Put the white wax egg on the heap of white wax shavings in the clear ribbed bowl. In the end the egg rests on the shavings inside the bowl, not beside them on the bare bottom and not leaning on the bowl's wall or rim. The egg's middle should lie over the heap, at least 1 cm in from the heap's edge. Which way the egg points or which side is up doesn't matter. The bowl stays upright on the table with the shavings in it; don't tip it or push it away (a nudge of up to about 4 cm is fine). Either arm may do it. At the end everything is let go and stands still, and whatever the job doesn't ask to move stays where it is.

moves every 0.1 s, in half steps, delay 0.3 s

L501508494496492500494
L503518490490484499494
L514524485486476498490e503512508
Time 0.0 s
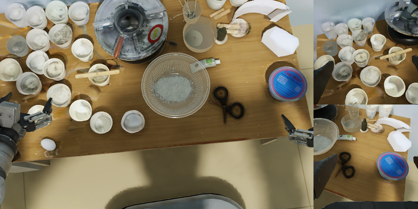C578 R587742299470560574592498539101e594700154 L417743307512561579599497487100e407698156

L516528484484470498493e470486519
L522534478480472498490
L520534478478472500493
L518532482480470500490e474516552
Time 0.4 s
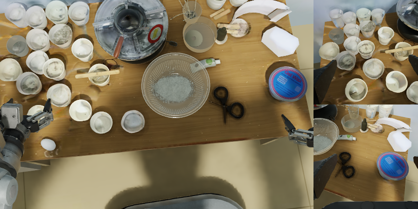C578 R587742299470560574592498539101e594700154 L416748304500567574600496503092e408700157

L518532482482472500493e490534555
L518534484482472498489
L518534486482470498492
L513536487482468498490e523556567
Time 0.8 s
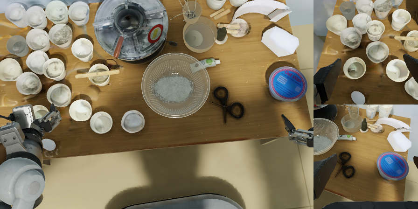C578 R587742299470560574592498539101e594700154 L417756299483578560596499528081e403702165

L511538487480468498493e510544572
L505538487480470498490
L507538487482468498493
L506540485480466498490e280276726
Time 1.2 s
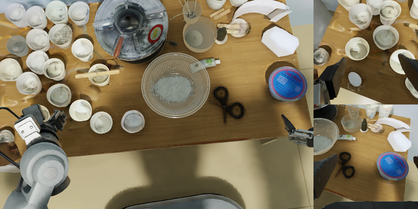C578 R587742299470560574592498539101e594700154 L419764294472586543586503550069e406712178

L464542462471462509493e321260736
L438554445464450512489e394290718
L420556443464442514492e445332687
L413548452466442516495e478372650
